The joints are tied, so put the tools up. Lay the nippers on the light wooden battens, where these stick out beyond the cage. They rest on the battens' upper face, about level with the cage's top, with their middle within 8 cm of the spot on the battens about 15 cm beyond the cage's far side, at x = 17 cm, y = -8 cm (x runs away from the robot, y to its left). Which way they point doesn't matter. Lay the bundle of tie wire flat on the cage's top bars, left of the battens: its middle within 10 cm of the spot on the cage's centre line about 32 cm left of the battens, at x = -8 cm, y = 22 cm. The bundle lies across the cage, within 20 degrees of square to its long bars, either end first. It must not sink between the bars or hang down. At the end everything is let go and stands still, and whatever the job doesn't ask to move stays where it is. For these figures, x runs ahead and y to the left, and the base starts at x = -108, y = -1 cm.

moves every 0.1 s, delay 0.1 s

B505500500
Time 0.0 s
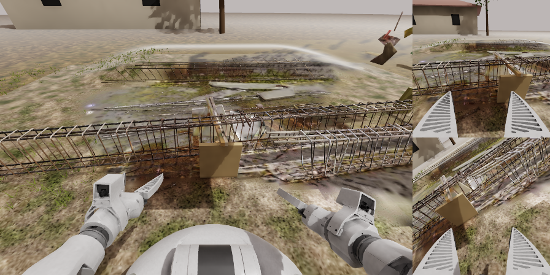C539 R573627327501564577587538467119e545590190 L444616345505538592600499496118e434581180 E500539

B510500501
B515500502
B519500502
B521500503
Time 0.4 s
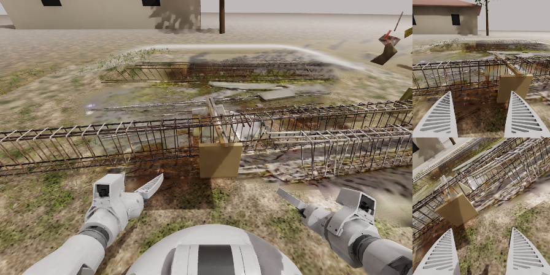C539 R573627327501564577587538467119e545590190 L444616345505538592600499496118e434581180 E500539

B522500503
B522500503
B522500503
B522501503
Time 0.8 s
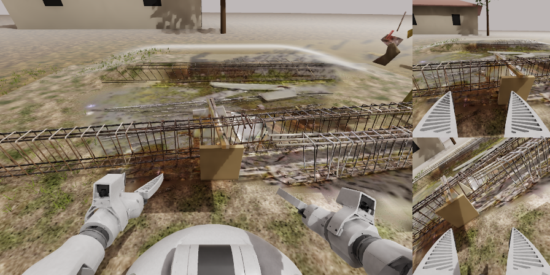C539 R573627327501564577587538467119e545590190 L444616345505538592600499496118e434581180 E500539

B522501503
B522501503
B522501503
B522501503
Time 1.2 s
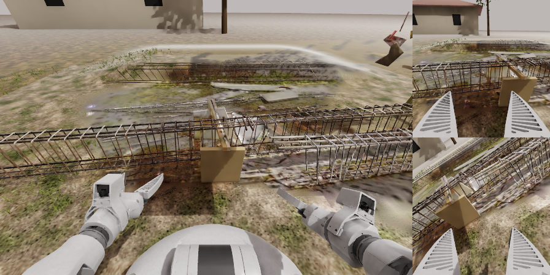C539 R573627327501564577587538467119e545590190 L444616345505538592600499496118e434581180 E500539

B522501503
B522501503
B522501503
B522501503
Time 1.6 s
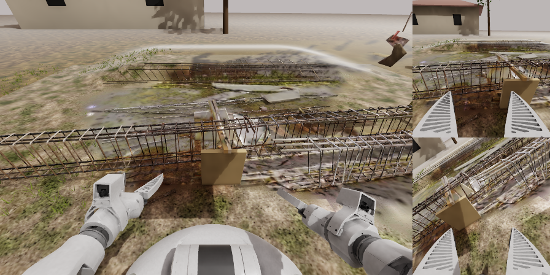C539 R573627327501564577587538467119e545590190 L444616345505538592600499496118e434581180 E500539

B522501503
B522502503
B522502503
B522502503
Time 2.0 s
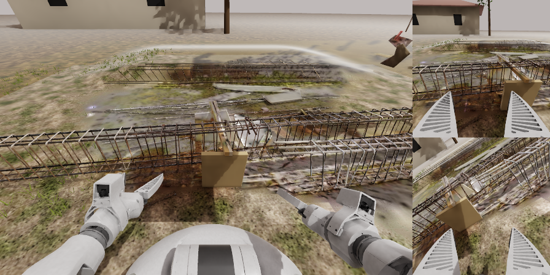C539 R573627327501564577587538467119e545590190 L444616345505538592600499496118e434581180 E500539

B522502503
B522502503
B522502503
B522502503
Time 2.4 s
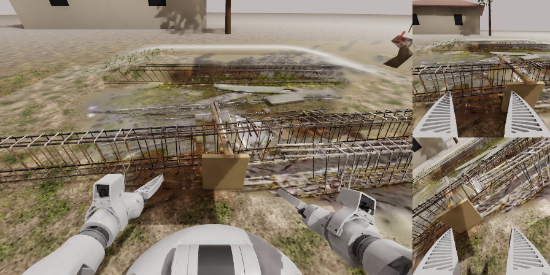C539 R573627327501564577587538467119e545590190 L444616345505538592600499496118e434581180 E500539

B522502503
B522502504
B522502504
B522502503
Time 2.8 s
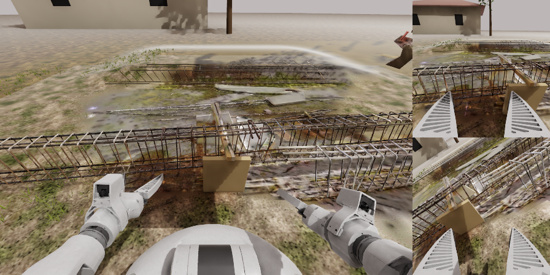C539 R573627327501564577587538467119e545590190 L444616345505538592600499496118e434581180 E500539

B522502503
B523502503
B523502503
B523502503
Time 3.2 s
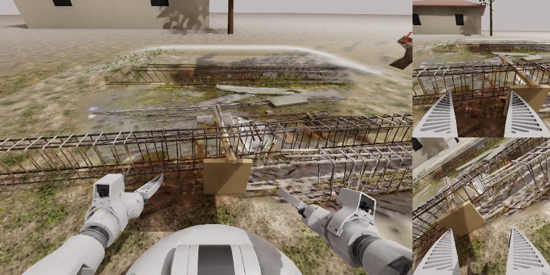C539 R573627327501564577587538467119e545590190 L444616345505538592600499496118e434581180 E500539

B522502503
B522502503
B522502503
B522502503
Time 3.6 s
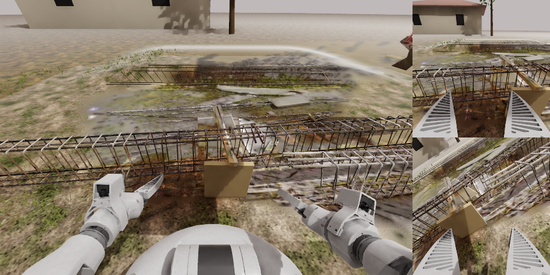C539 R573627327501564577587538467119e545590190 L444616345505538592600499496118e434581180 E500539

B522502503
B522502503
B522502503
B522502504
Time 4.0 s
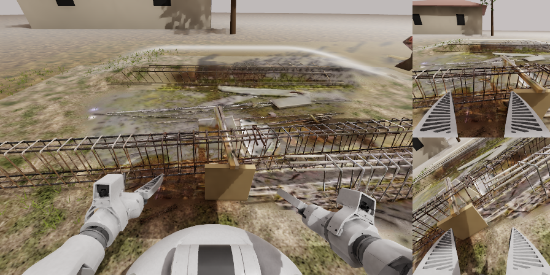C539 R573627327501564577587538467119e545590190 L444616345505538592600499496118e434581180 E500539

B522502503
B522502503
B523502503
B523502503
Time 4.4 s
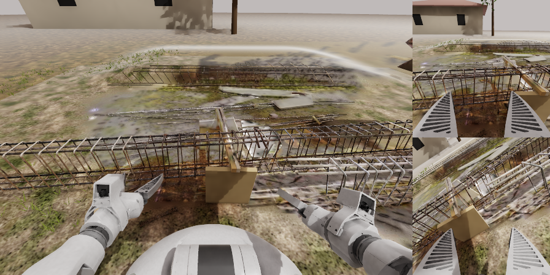C539 R573627327501564577587538467119e545590190 L444616345505538592600499496118e434581180 E500539

B523502503
B522502503
B522502503
B522502503
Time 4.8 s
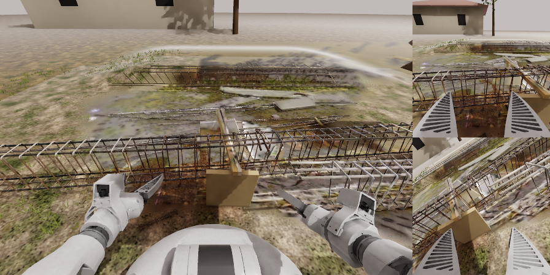C539 R573627327501564577587538467119e545590190 L444616345505538592600499496118e434581180 E500539

B522502503
B522502504
B522502504
B522502503
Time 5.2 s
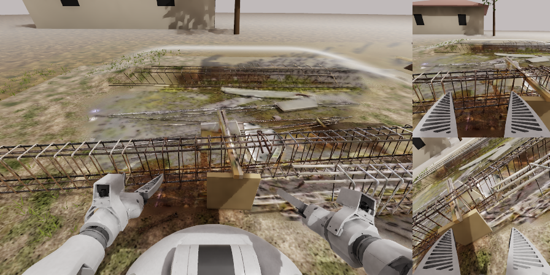C539 R573627327501564577587538467119e545590190 L444616345505538592600499496118e434581180 E500539

B522502503
B523502503
B523502503
B523502503
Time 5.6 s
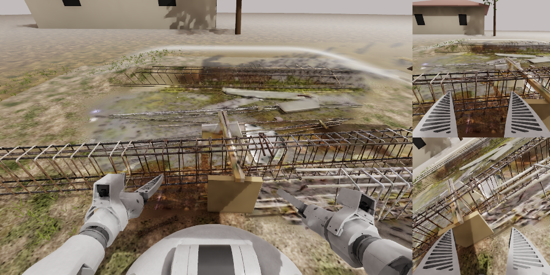C539 R573627327501564577587538467119e545590190 L444616345505538592600499496118e434581180 E500539

B522502503
B522502503
B522502503
B522502503
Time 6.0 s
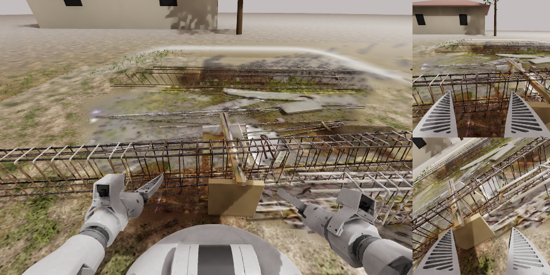C539 R573627327501564577587538467119e545590190 L444616345505538592600499496118e434581180 E500539

B522502503
B522502503
B522502503
B522502503
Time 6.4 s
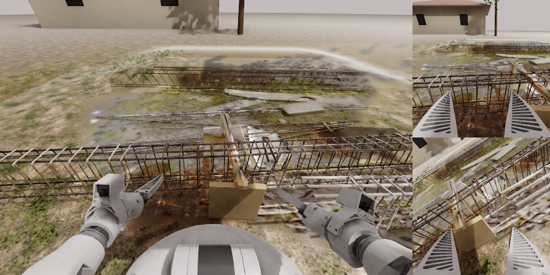C539 R573627327501564577587538467119e545590190 L444616345505538592600499496118e434581180 E500539

B523502503
B523502503
B523502503
B523502503
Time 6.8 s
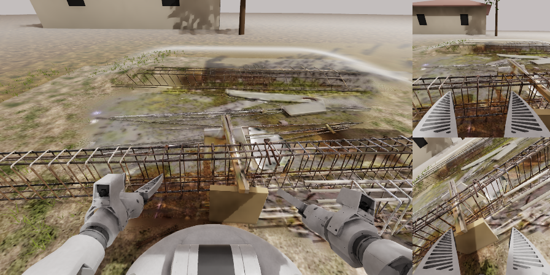C539 R573627327501564577587538467119e545590190 L444616345505538592600499496118e434581180 E500539

B522502503
B522502504
B522502503
B522502503
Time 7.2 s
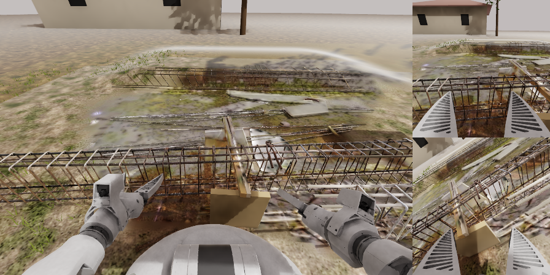C539 R573627327501564577587538467119e545590190 L444616345505538592600499496118e434581180 E500539

B522502503
B522502503
B522502503
B522502503
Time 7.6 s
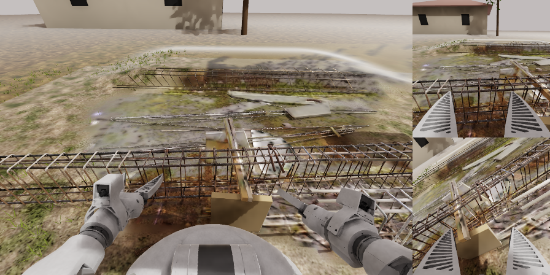C539 R573627327501564577587538467119e545590190 L444616345505538592600499496118e434581180 E500539

B523502503
B523502503
B523502503
B523502503
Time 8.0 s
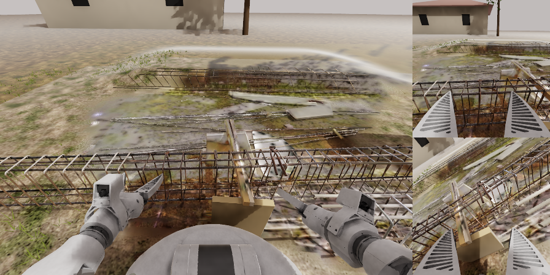C539 R573627327501564577587538467119e545590190 L444616345505538592600499496118e434581180 E500539

B522502503
B522502503
B522502503
B517502503
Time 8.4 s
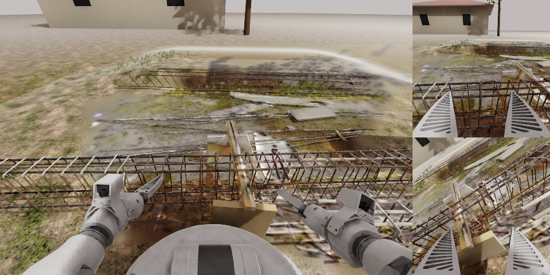C539 R573627327501564577587538467119e545590190 L444616345505538592600499496118e434581180 E500539

B512502502
B508501501
B505501500
hold
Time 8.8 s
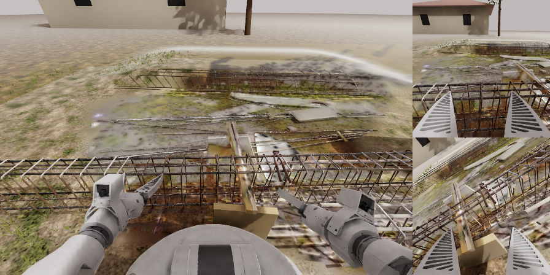C539 R573627327501564577587538467119e545590190 L444616345505538592600499496118e434581180 E500539

hold
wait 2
L498514497498504501494
L496528493495507501494
L495542490492511502486
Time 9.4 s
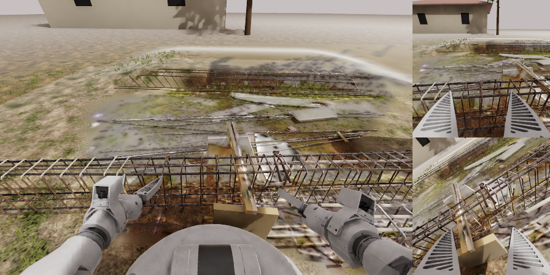C539 R573627327501564577587538467119e545590190 L443619344507540591600500492114e432581180 E500539

L494550489491514502490
L493557487490515503483
L493559487490516503489
L492560487490516503483
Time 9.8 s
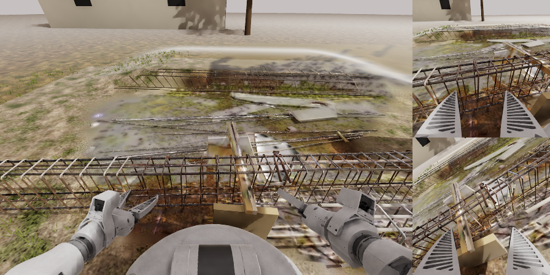C539 R573627327501564577587538467119e545590190 L440640338522552582597501474093e421580184 E500539

L491559488490516504489
L491559489491517504486
L489559490491517505493
L489560490492516507493
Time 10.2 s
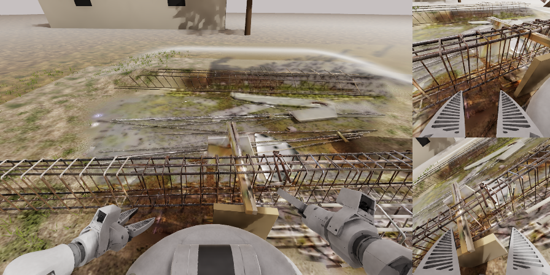C539 R573627327501564577587538467119e545590190 L437665333537564567588499453073e407579194 E500539

L489559490492516508500
L489559490492517509495
L488558492493517509500
L487558494493517509496
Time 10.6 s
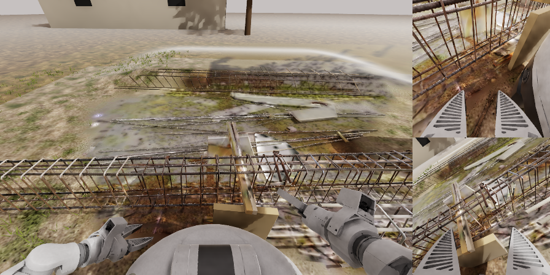C539 R573627327501564577587538467119e545590190 L435691327543576549575500434067e397581210 E500539

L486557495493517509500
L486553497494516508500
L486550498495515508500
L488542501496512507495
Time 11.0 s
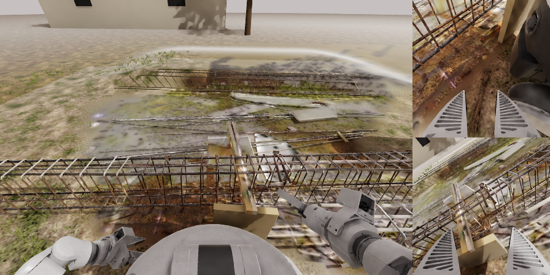C539 R573627327501564577587538467119e545590190 L431715321543585530558500418064e395585229 E500539

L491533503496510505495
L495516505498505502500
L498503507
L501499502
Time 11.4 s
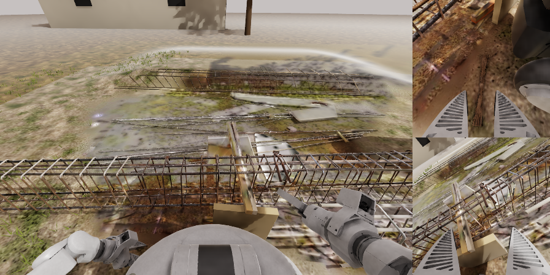C539 R573627327501564577587538467119e545590190 L428726320541589521549499413060e397588241 E500539

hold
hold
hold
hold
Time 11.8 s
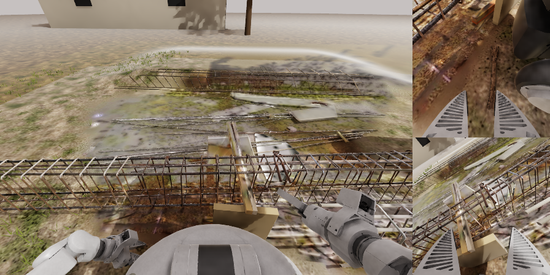C539 R573627327501564577587538467119e545590190 L428726321541589522549499413060e397588242 E500539

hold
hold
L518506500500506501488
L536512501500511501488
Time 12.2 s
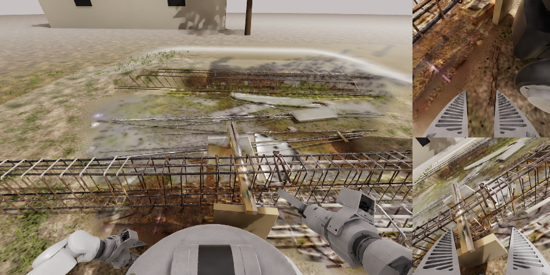C539 R573627327501564577587538467119e545590190 L429727320541589521547499412057e397588242 E500539

L547514506501512501488
L546516509501512501495
L538522509501512501500
L529525512501512501500
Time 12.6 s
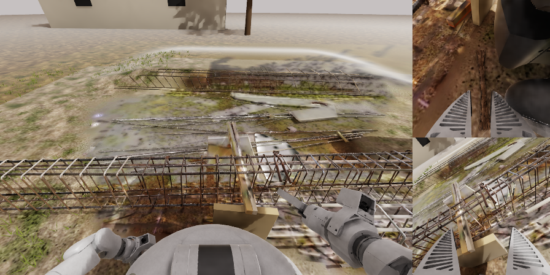C539 R573627327501564577587538467119e545590190 L446734318542590512531499405042e403592250 E500539

L516518513501507500500
L509509514
L504507508
L504506505
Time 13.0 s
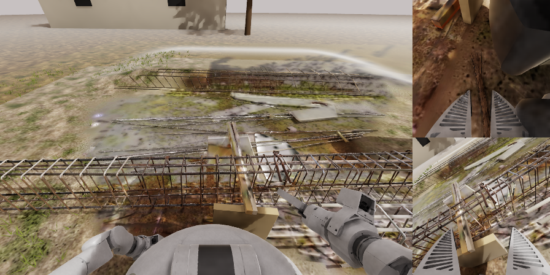C539 R573627327501564577587538467119e545590190 L452742321543590509523499403042e410595261 E500539

L502503504501500500460
L501500504501500500460
L500499502500500500477
L500500502500500500488
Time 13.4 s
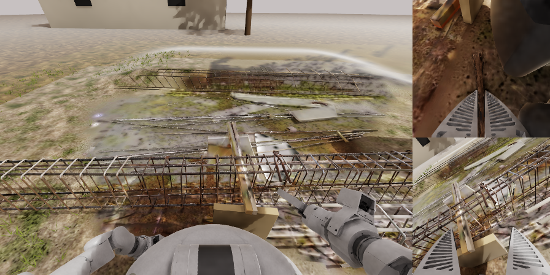C539 R573627327501564577587538467119e545590190 L453743321543590510523499403012e412595264 E500539

L500500502500500500489
L500500502500500500489
L497492504
L494484507
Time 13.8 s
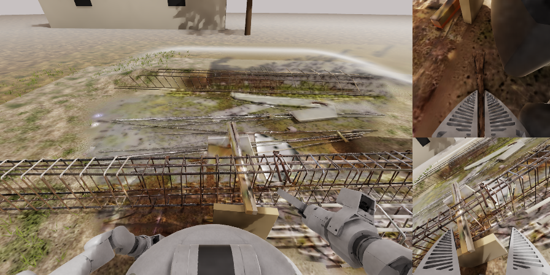C539 R573627327501564577587538467119e545590190 L453742322543590509523499403011e411595263 E500539

L483471510
L475462512
L472460513
L473463512
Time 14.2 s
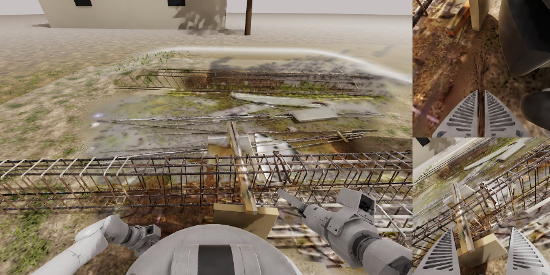C539 R573627327501564577587538467119e545590190 L447730327543590510523500403011e405592258 E500539

L483478506
L493493501
L500500498
hold
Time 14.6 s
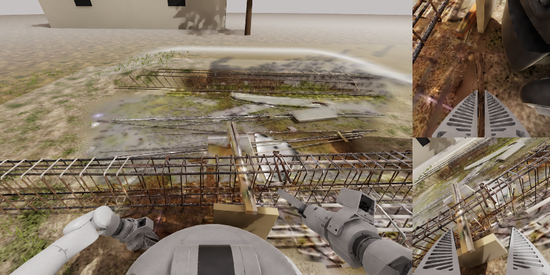C539 R573627327501564577587538467119e545590190 L441723330543590510523500403011e399588255 E500539

hold
L502485503502495497508
L504472506503490495500
L504460504505485494500
L506453504505482492500
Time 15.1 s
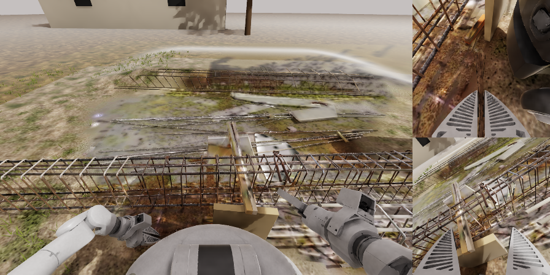C539 R573627327501564577587538467119e545590190 L442714334546587518533502405011e397587248 E500539

L508449501505481491500
L509447501506481491500
L511446501506480490500
L512446502506480489500
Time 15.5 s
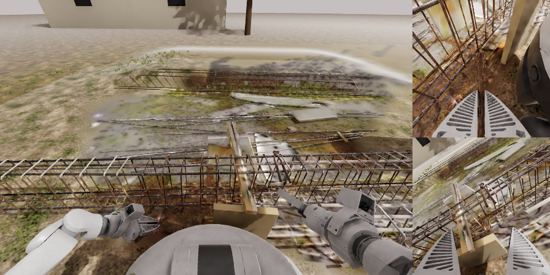C539 R573627327501564577587538467119e545590190 L444691339548578539557506418011e395585228 E500539

L511445504506479489500
L511444506506479489500
L512447511505479491500
L511450517504478493500
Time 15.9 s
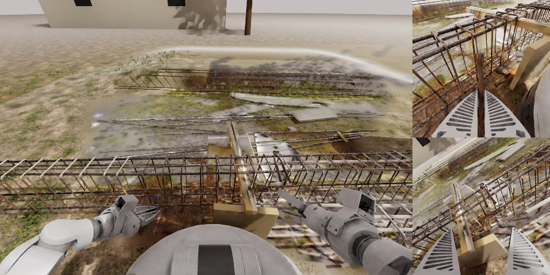C539 R573627327501564577587538467119e545590190 L447668343544567560579503439011e402586211 E500539

L512454529502477495500
L513458537500476496500
L513460548499476498500
L511461554499476500500
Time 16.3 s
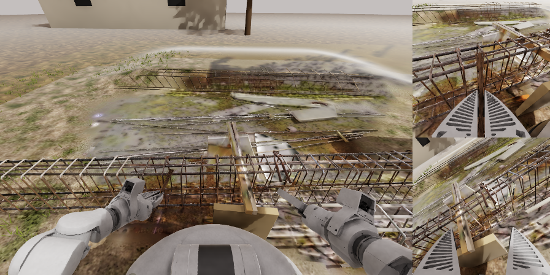C539 R573627327501564577587538467119e545590190 L451652353526565572594498467011e417596212 E500539

L511465557498478501500
L511470557500479500500
L507480537499488499500
L508492534495493499500e583496553
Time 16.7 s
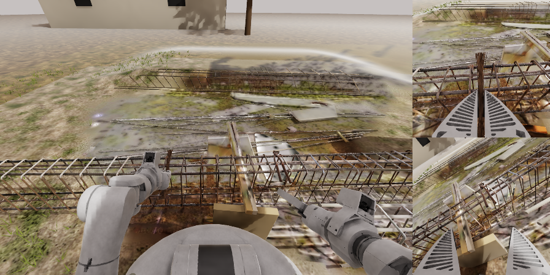C539 R573627327501564577587538467119e545590190 L454642372504567575600500495011e440607237 E500539

L508501541491493499500e579486567
L513508552489495498500e563481580
L518511559489498497500e542476583
L519509551492500497500e519478566
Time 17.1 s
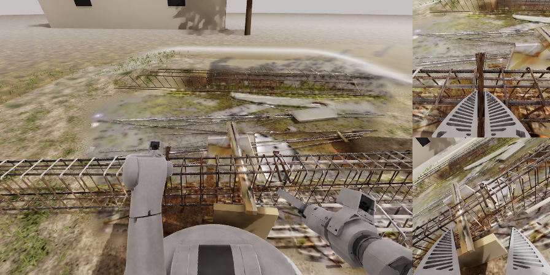C539 R573627327501564577587538467119e545590190 L453647384498574567600500503011e459605254 E500539

L510507537495501499500
L502509519497500500500
L501508510498500500500
L501507505498500500500
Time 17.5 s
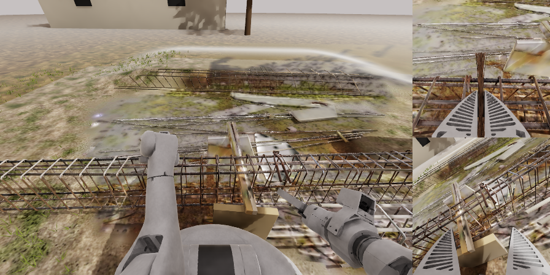C539 R573627327501564577587538467119e545590190 L456652395499579561600499503011e463600271 E500539

L500506503
L500502502
hold
hold
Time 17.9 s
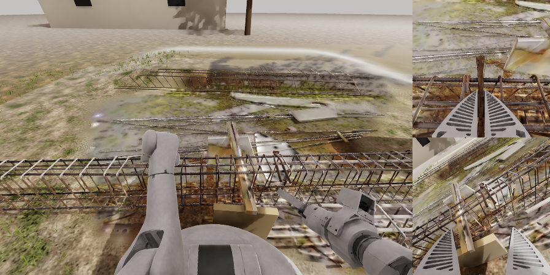C539 R573627327501564577587538467119e546590190 L457654396499580560600499503011e463599272 E500539

hold
R503503513500499497495 L500500501500500500524
R506506525500498495495 L500500501500500500524
R509507540500496492489e535528536 L500499501500500500516
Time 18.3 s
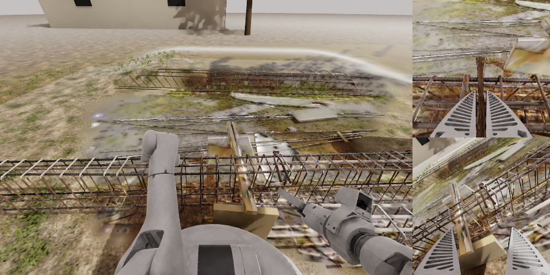C539 R574628329502564577588536468115e548593194 L457654396499580560600499503025e464599272 E500539

R511508549501495490492e544528541
R513507557502494489487 L500489495506500501500
R515508559501494488491 L500479490512500501500
R515509560501494487485e541515553 L502473474515500501514
